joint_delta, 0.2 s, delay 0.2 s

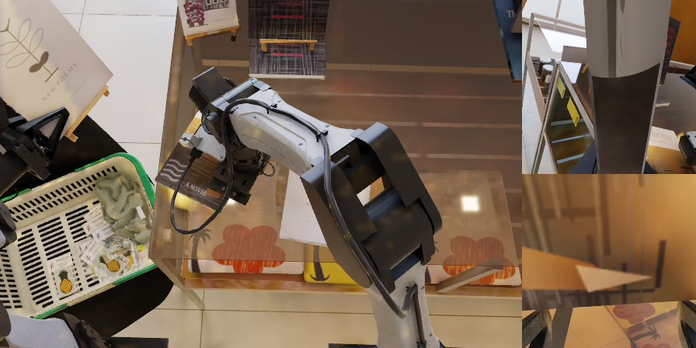R joints 38 123 87 -54 1 -27, 313 14 16, 1 -1 -100, 91 -42 1, 80. L joints 38 90 27 48 69 -8, 344 297 165, 84 -53 -10, -46 -80 38, 12. Camera 6 -12 792, 37 0 -93, 3 -100 1

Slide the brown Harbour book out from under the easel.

R535617696417496529499 L500500500500500500493
